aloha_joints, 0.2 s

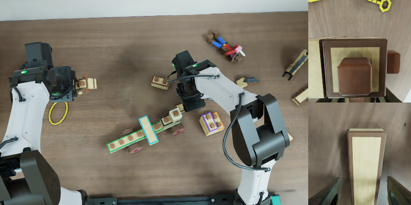R joints 22 116 81 -53 0 96, 344 -101 30, 0 1 -100, -96 -29 -1, 46. L joints 8 95 75 -50 13 -84, 378 275 140, 36 -16 -92, 93 5 36, 31. Camera 29 31 896, 35 -1 -94, -3 -100 0
[0.144, 1.665, 1.312, -0.867, 0.219, -1.459, 0.33, 0.392, 2.026, 1.407, -0.934, -0.003, 1.681, 0.49]

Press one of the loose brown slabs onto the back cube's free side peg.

[0.144, 1.665, 1.312, -0.867, 0.219, -1.459, 0.00, 0.392, 2.045, 1.390, -0.905, -0.003, 1.679, 0.50]
